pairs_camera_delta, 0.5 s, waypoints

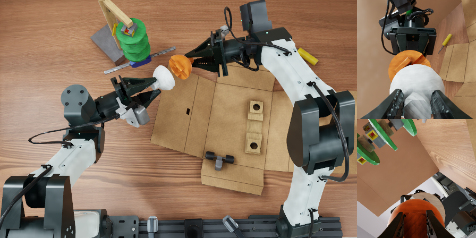R 30 -152 780, -96 16 21, 25 77 59, 22. L -60 -78 742, 90 -41 15, 26 78 58, 21. Camera 890, -5 -32 -95

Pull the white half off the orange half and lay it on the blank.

R: position x=+8 y=-7 z=+20 rotation rx=+0.3 ry=+3.4 rz=+1.4 grip=-22 | L: position x=+0 y=+0 z=+0 grip=-21
